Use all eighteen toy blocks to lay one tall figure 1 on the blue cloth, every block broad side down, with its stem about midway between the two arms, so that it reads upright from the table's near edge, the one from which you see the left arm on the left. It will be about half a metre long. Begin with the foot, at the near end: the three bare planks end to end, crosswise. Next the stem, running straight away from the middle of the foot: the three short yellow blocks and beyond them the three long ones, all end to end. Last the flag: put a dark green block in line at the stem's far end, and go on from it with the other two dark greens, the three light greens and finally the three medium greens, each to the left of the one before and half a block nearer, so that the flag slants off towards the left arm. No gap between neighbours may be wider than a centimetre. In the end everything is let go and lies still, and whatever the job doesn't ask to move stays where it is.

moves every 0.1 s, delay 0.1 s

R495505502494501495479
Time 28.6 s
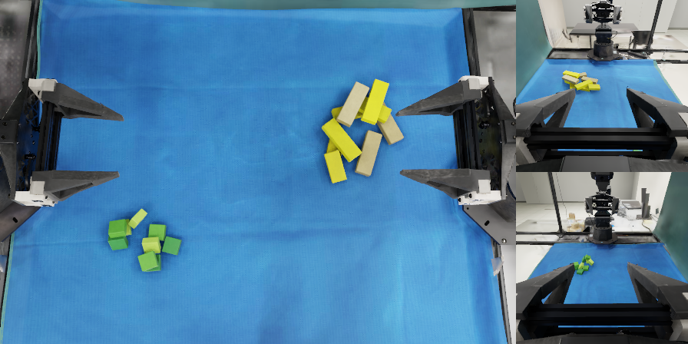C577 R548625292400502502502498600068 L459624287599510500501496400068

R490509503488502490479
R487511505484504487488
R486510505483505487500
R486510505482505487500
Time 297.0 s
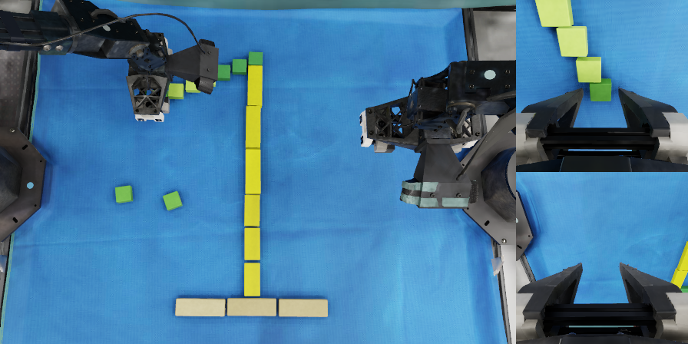C577 R553657299499600498400499501047 L460696332499600500502500400046

L498502499
L498501499
L498488496
L497475495
L495470484500498500500
L495471474501497498500
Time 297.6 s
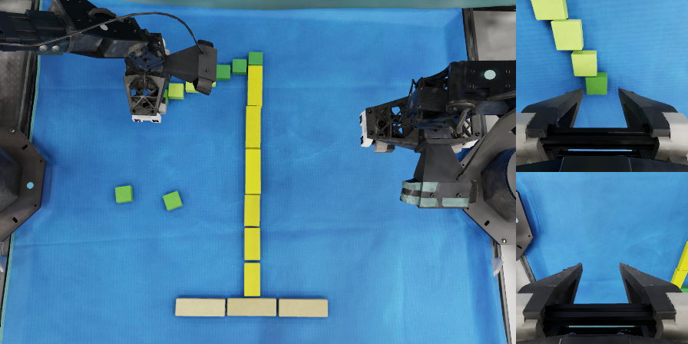C577 R553657299499600498400499501047 L459692329497600499503499400047

L492476465500497498500
L492485474
L491490473500498500500
L488493468500496500500
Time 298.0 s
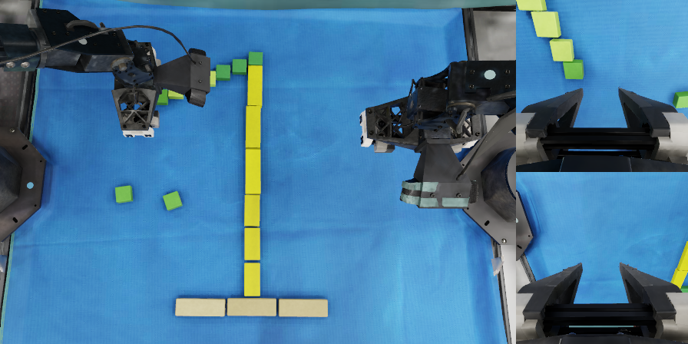C577 R553657299499600498400499501047 L457686320499600499507499400046

L487493461
L490494470500499499500
L489495471500498499500
L487495468499496500500
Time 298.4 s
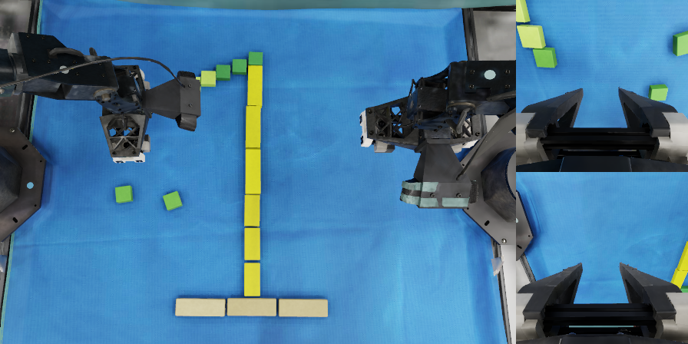C577 R553657299499600498400499501047 L454684309499600500511500401046

L486495461499497500500
L489496470
L489497471500498500500
L488499470500497500500
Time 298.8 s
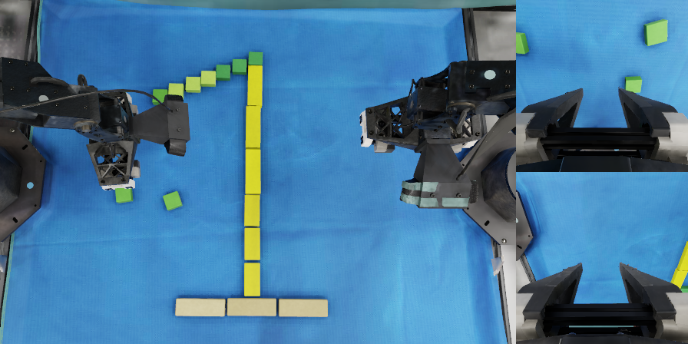C577 R553657299499600498400499501047 L451682298500600499515499401046

L488499468500498500500
L489499473
L492500482
L494506490500499501500
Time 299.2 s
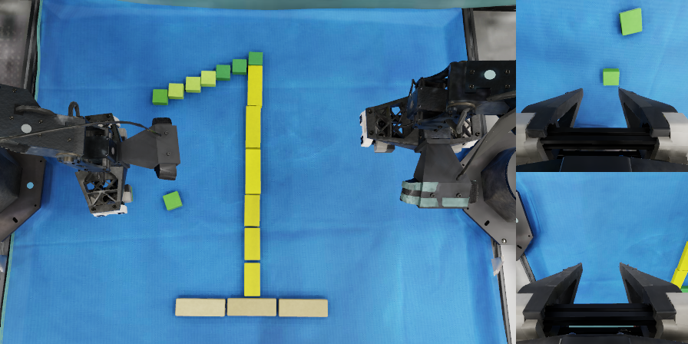C577 R553657299499600498400499501047 L449682288500600499517499401047

L495510494
L496512496
L496513497
L495513497
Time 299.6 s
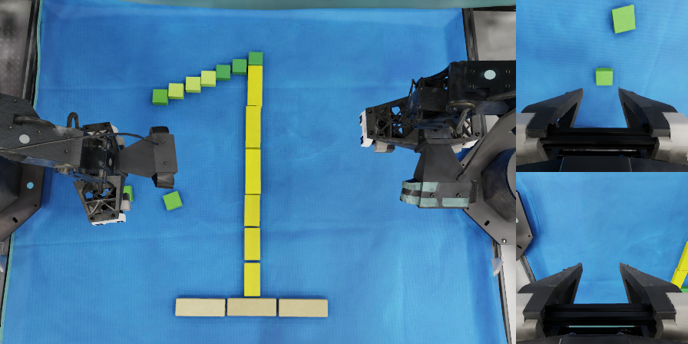C577 R553657299499600498400499501047 L449684286501600499518499402047

L495512497
L495512497
L496511498500499501500
L496509499
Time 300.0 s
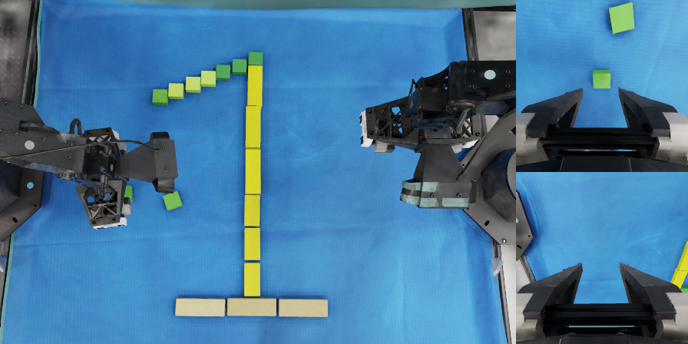C577 R553657299499600498400499501047 L448687285501600499518499402046

L495506499
L495505499
L495504500
L496504500
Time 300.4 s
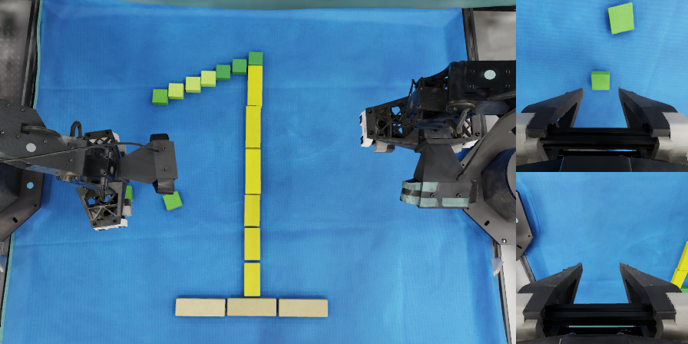C577 R553657299499600498400499501047 L448687285502600499519499402046

L496504501
L496503501
L498502500
hold
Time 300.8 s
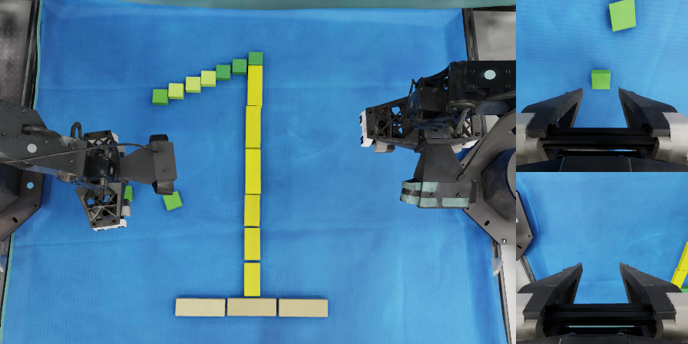C577 R553657299499600498400499501047 L447688285500600499519499402047

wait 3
L499506501
L499512501
L500510501
L500510501
